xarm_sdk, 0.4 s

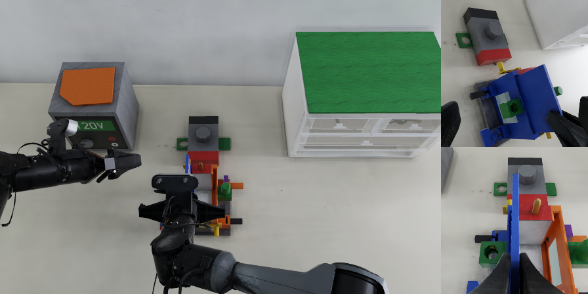R 296 80 170, 75 1 -66, 1 -100 -1, 6. L 335 209 239, 45 -67 -59, -27 -73 62, 99. Camera 4 4 865, 51 0 -86, 1 -100 0
right.set_servo_cartesian([295.8, 79.7, 170.1, -178.9, -48.9, -0.4])
right.set_gripper_position(51)
left.set_servo_cartesian([335.2, 209.1, 238.6, 133.6, -30.6, 8.2])
left.set_gripper_position(847)

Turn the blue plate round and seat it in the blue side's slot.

right.set_servo_cartesian([295.8, 80.9, 150.9, -179.5, -48.7, 0.2])
right.set_gripper_position(0)
left.set_servo_cartesian([335.2, 209.1, 238.7, 133.6, -30.7, 8.2])
left.set_gripper_position(848)
